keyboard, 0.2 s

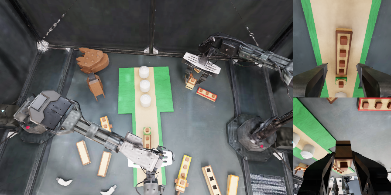R 204 730 430, -18 96 -23, 87 5 -49, 31. L 17 791 140, -3 96 27, -100 -1 -6, 47. Camera 867, 1 90 44, 100 -1 0

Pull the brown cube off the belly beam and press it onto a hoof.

R> a26 r2 s12 q4 x31
